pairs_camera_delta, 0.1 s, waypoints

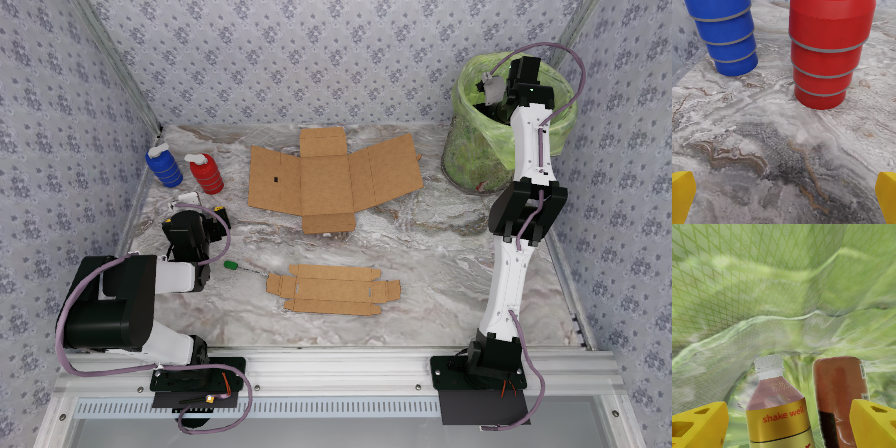R 388 -279 968, -9 -12 99, 98 -16 7, 63. L -355 -21 921, -29 -53 80, 95 -25 18, 93. Camera 853, -1 -50 -87

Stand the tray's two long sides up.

R: position x=-1 y=-8 z=-16 rotation rx=+2.4 ry=+0.3 rz=-1.0 grip=+9 | L: position x=+0 y=+0 z=+0 rotation rx=+0.1 ry=+0.0 rz=+0.0
